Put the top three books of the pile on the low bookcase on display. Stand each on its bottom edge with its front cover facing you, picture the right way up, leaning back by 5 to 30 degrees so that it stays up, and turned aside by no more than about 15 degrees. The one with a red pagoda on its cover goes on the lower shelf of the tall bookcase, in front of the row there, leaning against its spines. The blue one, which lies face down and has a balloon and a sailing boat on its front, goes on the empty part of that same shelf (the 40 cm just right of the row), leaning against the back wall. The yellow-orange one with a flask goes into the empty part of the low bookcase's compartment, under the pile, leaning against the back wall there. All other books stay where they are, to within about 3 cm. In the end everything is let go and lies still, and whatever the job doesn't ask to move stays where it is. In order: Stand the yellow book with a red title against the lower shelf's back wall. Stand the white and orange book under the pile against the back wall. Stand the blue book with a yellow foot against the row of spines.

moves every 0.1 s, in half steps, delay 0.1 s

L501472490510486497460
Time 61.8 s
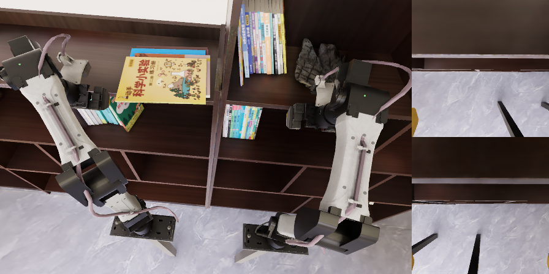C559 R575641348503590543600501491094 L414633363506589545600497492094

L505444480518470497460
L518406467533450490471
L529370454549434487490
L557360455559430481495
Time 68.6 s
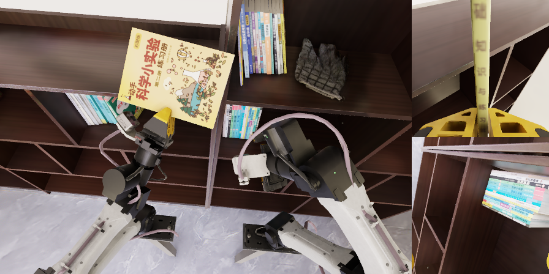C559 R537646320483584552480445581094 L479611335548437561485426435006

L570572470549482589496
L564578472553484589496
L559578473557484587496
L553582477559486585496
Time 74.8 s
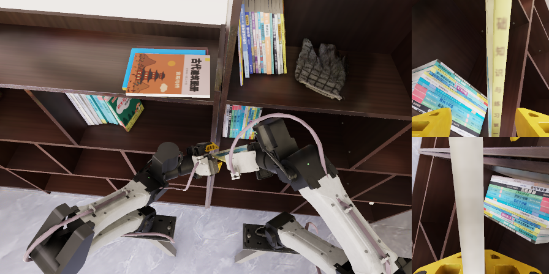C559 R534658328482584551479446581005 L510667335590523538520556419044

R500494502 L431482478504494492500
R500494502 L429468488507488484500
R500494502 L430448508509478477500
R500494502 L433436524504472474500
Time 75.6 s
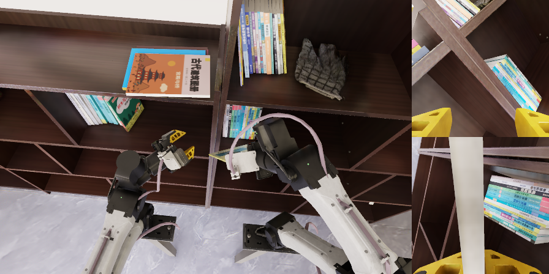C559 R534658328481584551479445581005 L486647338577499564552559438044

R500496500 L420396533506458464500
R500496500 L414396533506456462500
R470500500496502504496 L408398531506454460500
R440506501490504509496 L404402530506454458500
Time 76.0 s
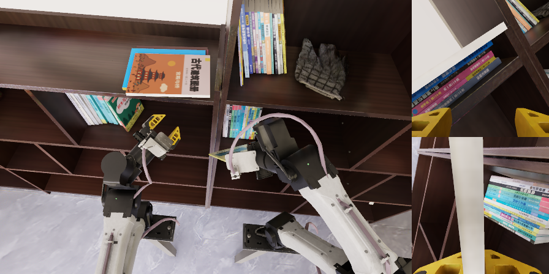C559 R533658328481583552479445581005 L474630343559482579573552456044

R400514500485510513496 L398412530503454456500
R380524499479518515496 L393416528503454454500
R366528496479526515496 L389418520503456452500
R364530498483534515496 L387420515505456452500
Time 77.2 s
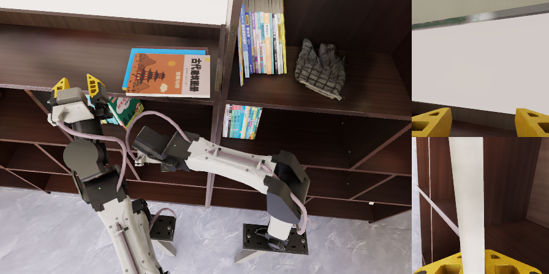C559 R471675342489583555500444583005 L427591341476455586597496525044

R479562647525528479496 L413452457520466459500
R484572643517524481496 L423458456520468465500
R493578625507516484496 L448478473515480475500
R498582606501512488496 L467492486509488483500
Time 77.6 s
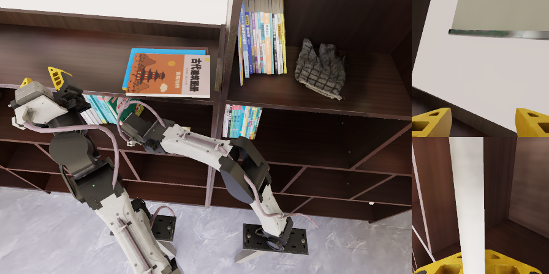C559 R464685366502577564507436577005 L416583334454454576589476540044

R507570582499506490496 L480504495503494490500
R508560566500504492496 L484504499502496492500
R508540538498500492496 L486504501502496494500
R505526518500500494496 L486504501500496496500
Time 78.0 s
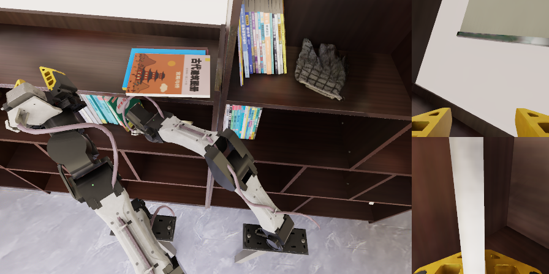C559 R464695379507577563509436577005 L414582333450454574587471541044

R504518504 L488502501
R502516502 L494500500
R506518500498500494496
R506518500498500494496
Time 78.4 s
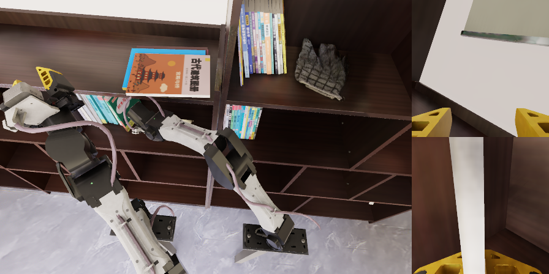C559 R464695381506577564508436576005 L413583333448455573585470543044

R506518500498500494496
R506514500
R504508500
R504504500
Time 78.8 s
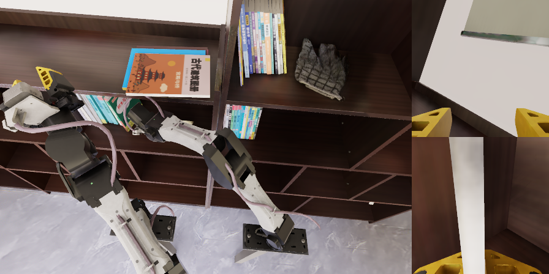C559 R464697381507577563507437577005 L413582333448455573585470543044

R504504500
R504504500
R504504500
R504504500
R504504500
R504504500
R504504500
R504504500
R502504500
R502504500
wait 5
R499484514514500499540
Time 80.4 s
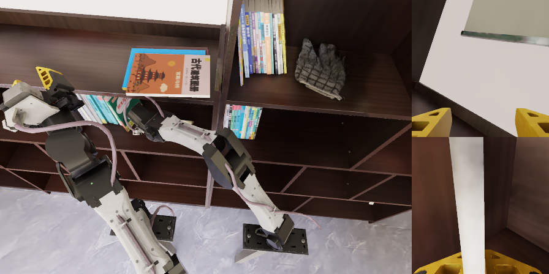C559 R464697381508577563507436577005 L413582333448455573585470543045

R498466530526502498540
R500460528532502498540
R505462518534502496529
R507458510532498494520
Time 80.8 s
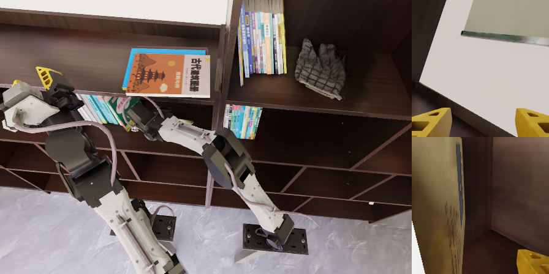C559 R463694386508568573508427568058 L413582333448455573585470543045

R506440508532498494507
R501418510534494498500
R496404508538492502500
R498396508538490502500
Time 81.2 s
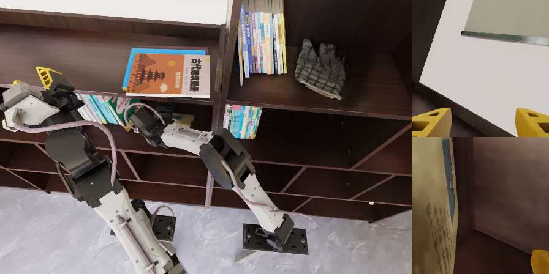C559 R465694391511556582505417556072 L413582333448455573585470543045

R500394508536488500500
R501398510534488498500
R505402514534488498500
R507410512534490498500
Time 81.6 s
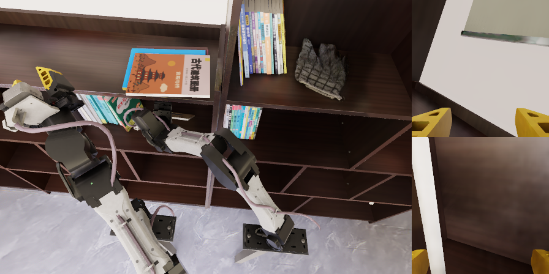C559 R463686395506539592504408539072 L413582333448455573585470543045

R509416512534490496500
R513420515532490496500
R513424519532490494500
R511434521530488494500
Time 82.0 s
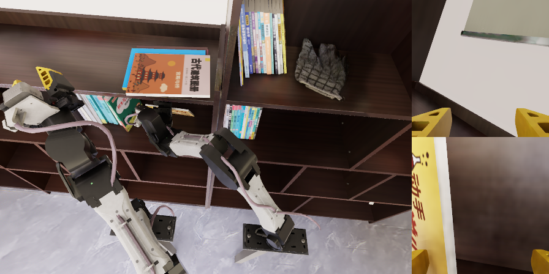C559 R463679399503521598504402521072 L413582333448455573585470543045

R507448522530486492500
R502474528525482489500
R494500534521478485500
R491530551511476481500
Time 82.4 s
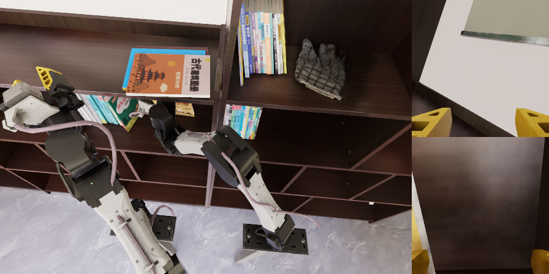C559 R467668405502501600506400501072 L413582333448455573585470543045

R490538563505476482500
R488520573501478490500
R486496577502482498500
R483478579504484504500
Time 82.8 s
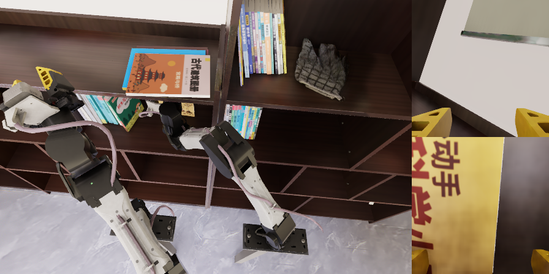C559 R470678417499503600495400503072 L413582333448455573585470543045

R482474577506486506500
R486472563508486508500
R487468549511488509500
R481470525508488508500
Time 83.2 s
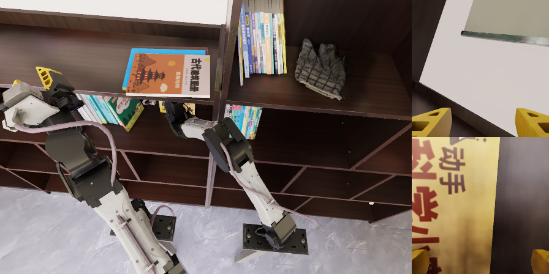C559 R472677430499502600496400502072 L413582333448455573585470543045

R477474509506488506500
R473480478504486504500
R471484454504486504500
R472488430504488504500
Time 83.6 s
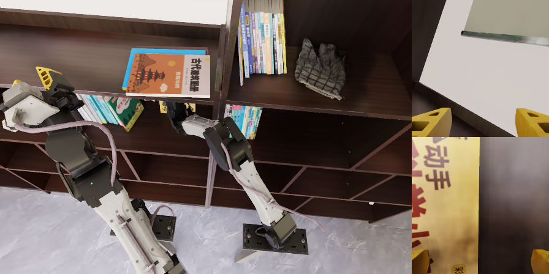C559 R473677432499500600497400500072 L413582333448455573585470543045

R467470412504488504500
R466432430508488508500
R473408457513490511500
R487406481513494513500
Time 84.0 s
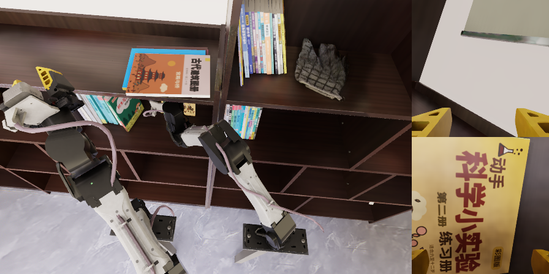C559 R469686422496504600494400504072 L413582333448455573585470543045

R491422484511494511500
R491432486511494509500
R491434486509492510500
R491436490509494510500
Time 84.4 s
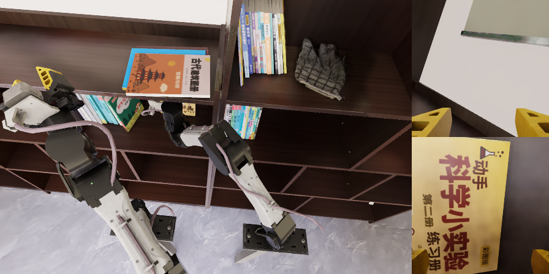C559 R469682421496502600495400502072 L413582333448455573585470543045

R494448494508494508500
R494472496504496504500
R492498496
R494512498
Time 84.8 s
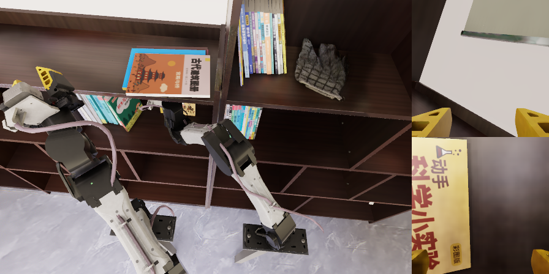C559 R469673420496498600499400498072 L413582333448455573585470543045

R494512498
R496510498
R496510498
R498508498
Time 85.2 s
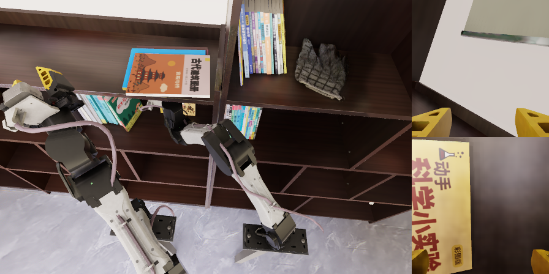C559 R469673420495498600499400498072 L413582333448455573585470543045

R498506498
R498506500
R498504500
R498504500
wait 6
R496516474493494512522
R491530446485490523522
R486534405474482540511
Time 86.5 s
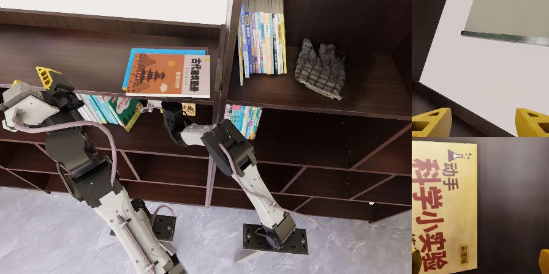C559 R469678418494502600499400502088 L413582333448455573585470543045

R481510379469478558500
R482476361464478574500
R485460353459480583500
R491450350453484585500
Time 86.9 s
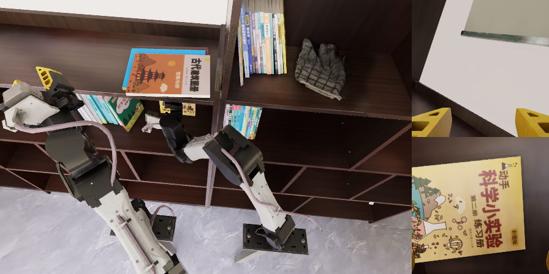C559 R466686396481521596516404524093 L413582333448455573585470543045

R493448350447486587500
R500436354443488587500
R502428356441488586500
R504412364439490584500
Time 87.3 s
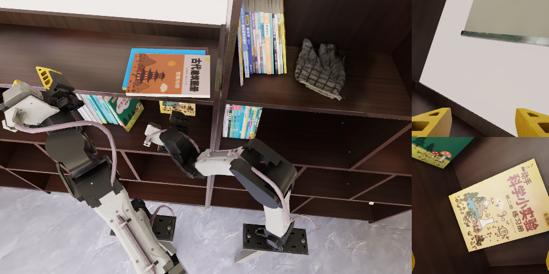C559 R466680370464538585543426551093 L413582333448455573585470543045

R504400370437490582500
R511386381436490578500
R518378391438490574500
R523368407440490568500
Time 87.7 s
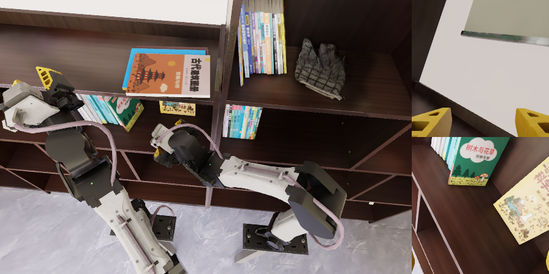C559 R468664348445547569559464572093 L413582333448455573585470543045

R521356419442490565500
R521332441446492565500
R526316456448494563500
R529314482449496559500 L517512515491500511500
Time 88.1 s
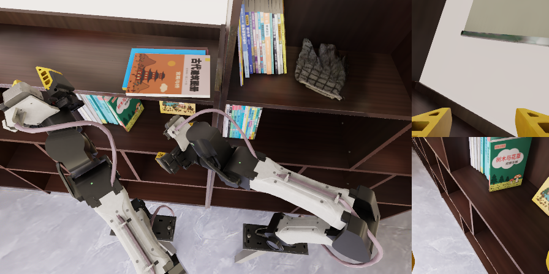C559 R474644335430549552561503579093 L413582333448455573585470543045

R526318498451496555500 L532522530479498521500
R517330515457496549500 L553540543462496538500
R506344526458496542500 L563556548451490551500
R496370534462496536500 L571570548442486563500
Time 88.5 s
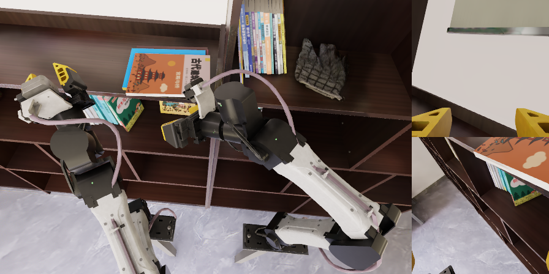C559 R480615336420541544558537572093 L421584338457457579590483540045

R494382540464498532500 L575576544440482574500
R494392538470498530500 L578578532441482584500
R496398536474498528500 L577580524441482588500
R498420530479498523500 L577580512443484593500
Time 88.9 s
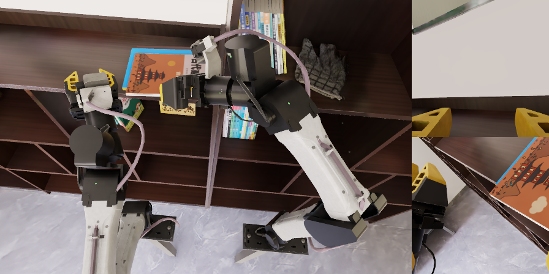C559 R480595343415536538552557563093 L438592346473468591590525535045

R498436526483498521500 L576580506448486597500
R499462516489498515500 L574582494452490601500
R499482510492498508500 L571584488456492603500
R500492506494500504500 L571584480462498608500
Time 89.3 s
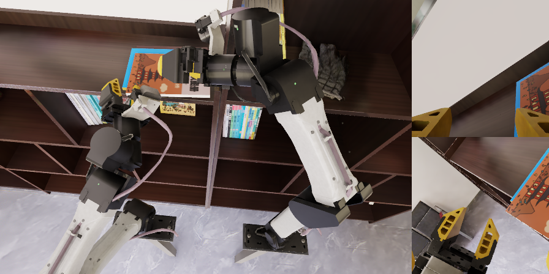C559 R480586347412530536546566559093 L456602347490483598568571519045

R500494508 L571586478466500612500
R501496510 L564580498474502606500
R501498512 L559572521480502597500
R501498510 L539554544486498567500
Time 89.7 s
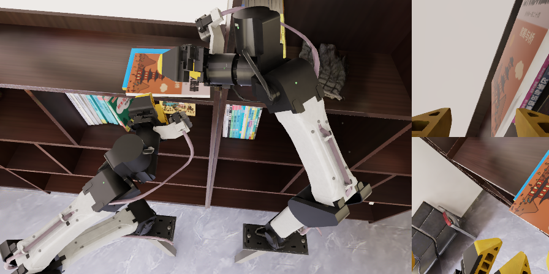C559 R480585347411530535545568557093 L470613345502497600524597502045

R500498506 L523540555492500541500
L508522538497502518500
L507516518499504510500
L512514505498506506500
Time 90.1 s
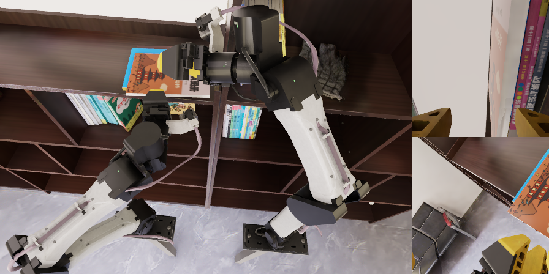C559 R480585348411530535545568557093 L473617352499502600503600498045

L508514504
L506514504
L506514504
L506514504
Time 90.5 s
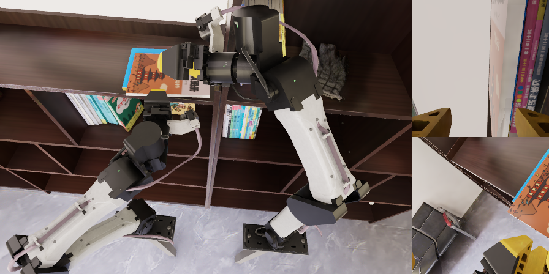C559 R480585348411530535545568557093 L474618352501502600501600498045

L502510502
L500506502
hold
hold
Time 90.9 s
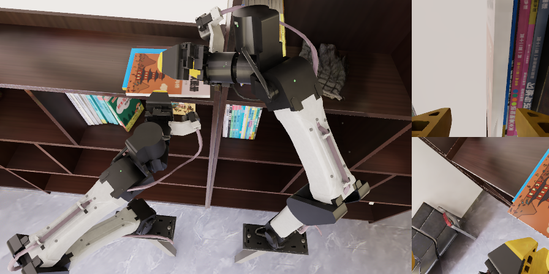C559 R480585348411530535545568557093 L475619352502503600500600497045

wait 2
L501502512
L501506524
L504508532
L508508534
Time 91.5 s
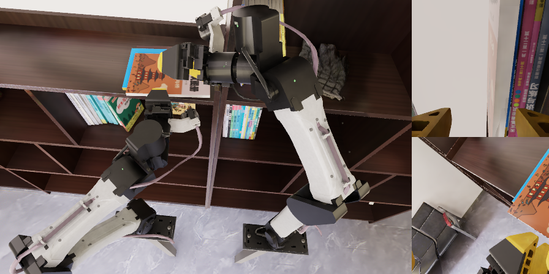C559 R480585348411530535545568557093 L474619355500502600501600498045

L508504530
L507500524
L509496514
L506494504
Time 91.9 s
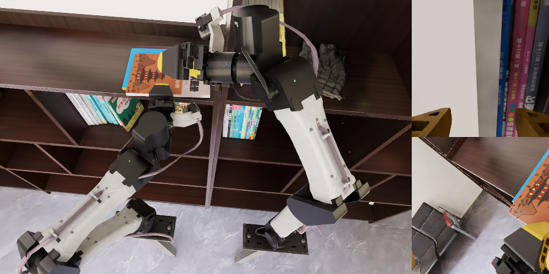C559 R480585348411530535545568557093 L475622361500505600499600495045

L504490500
L502490498
L500490498
L500490498
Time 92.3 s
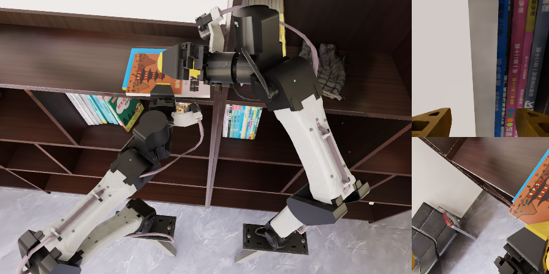C559 R480585348411530535545568557093 L476622361501505600499600495045

L500490500
L500490498
L500490498
L500490498
L498490498
L498490498
L498492500
L500496500
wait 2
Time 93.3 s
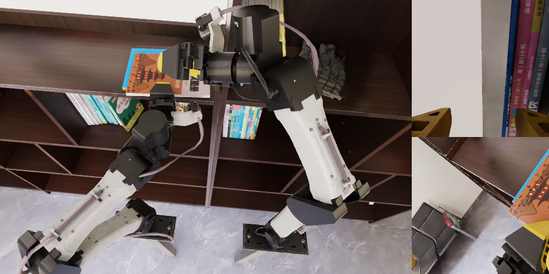C559 R480585348411530535545568557093 L476621361501504600499600496045

hold
R504504502500502498500 L500502500500500500460
R506510502498506496500 L500506500500500500460
R506510502498506498500 L500506500500498500480
R506510500 L500506500500500500492
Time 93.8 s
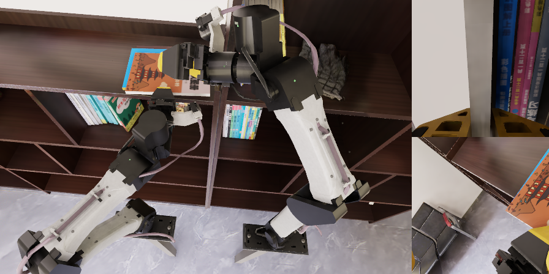C559 R480585348411530535546568557093 L476621361501504600499600496010

R504510498 L497490476500500500492
R502512500496502496500 L495474454500500500492
R500514502496502496500 L482454437510498491492
R500514502496502496500 L472438436521496481492
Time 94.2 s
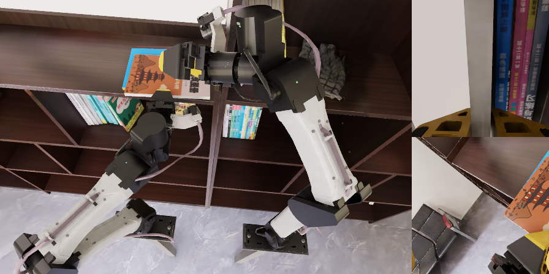C559 R480585347411529536546568557093 L476620357503505600498600495010

R500512502 L454442459530494472492
R500512500 L443458481534492470492
R498512500 L450494501531494476492
R498508500 L467520512525502485492
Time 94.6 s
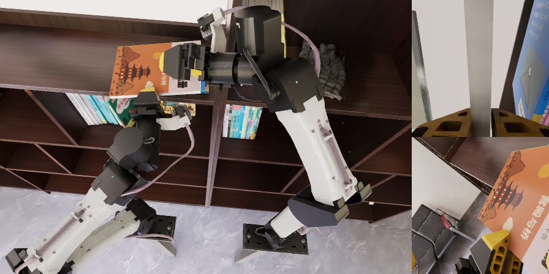C559 R481586348412530537547568556093 L467609350498486599515598515010

L481524515525510487492
L485520513529516484492
L488512507531522482492
L492508502531524482492
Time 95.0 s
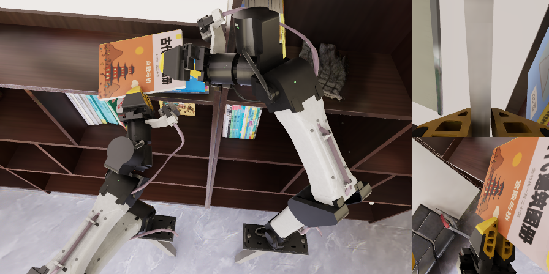C559 R480587348412531537548568555093 L459611352492470595521593531010

L498502494531530482492
L501496490533532484492
L507492484531536486492
L513490481529540488492
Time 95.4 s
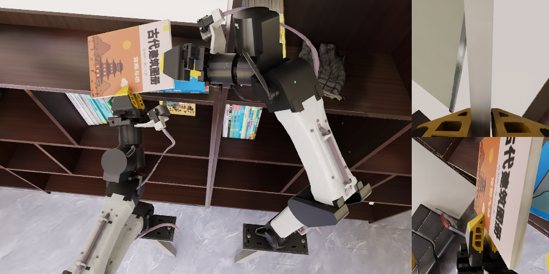C559 R480587348412531537548568555093 L454608349494449586532581550010

L517496481523540491492
L517498481522540493492
L516508491512532495492
L514516501500522496492
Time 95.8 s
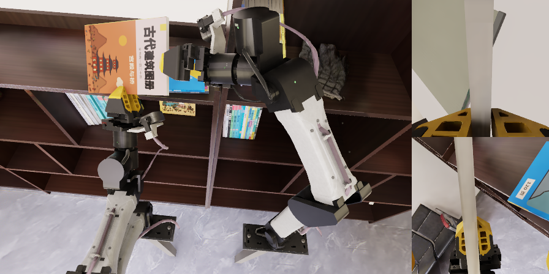C559 R480587348412531537548568555093 L453603345504434575542569559010

L512522505494516496492
L506518504496510496492
L502518506496506496492
L500518504496504496492
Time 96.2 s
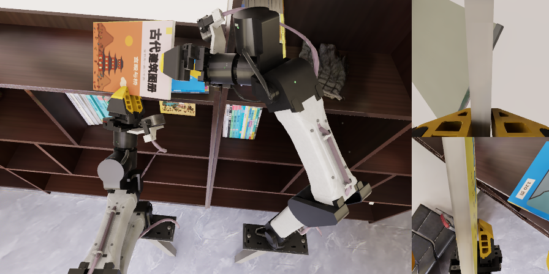C559 R480587348412531537548568555093 L455604345510434574546569555010

L498512502
L498504500
hold
hold
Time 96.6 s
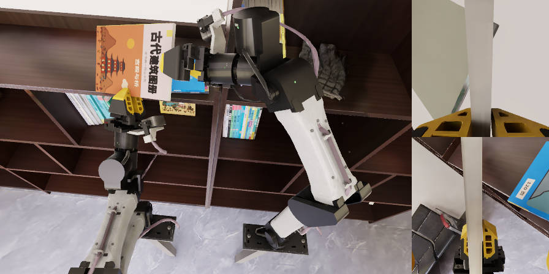C559 R480587348412531537548568555093 L455606346510435576548570553010

hold
hold
hold
R467506510500500500460
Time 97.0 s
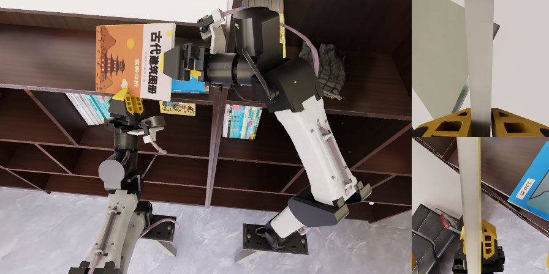C559 R481587348412531537548568555093 L455606345510435575548569553010

R431512522498502500460
R424516528498502500463
R430526540496504498481
R460520534498506498491
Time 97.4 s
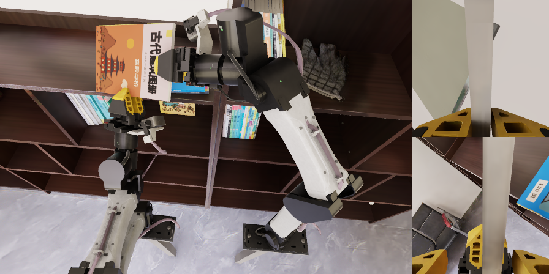C559 R473588349412531536547569555041 L455606345510435575548569554010

R477502521
R489492513
R488492509
R486492509
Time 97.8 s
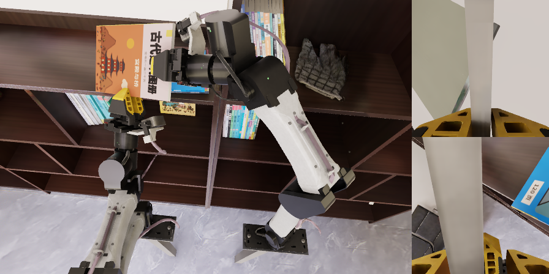C559 R470590351413533537549569553036 L455606345510435575548569554010

R486492509
R488498509
R490506507
R494506504
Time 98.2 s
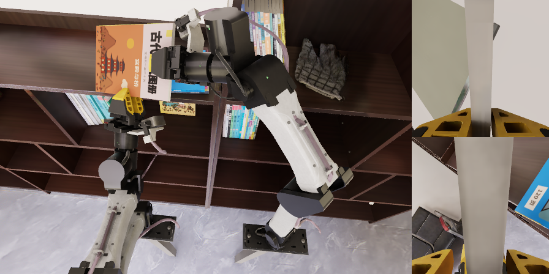C559 R469589352413531538548569554036 L455606345510435575548569554010

hold
hold
hold
R500500500500500500464
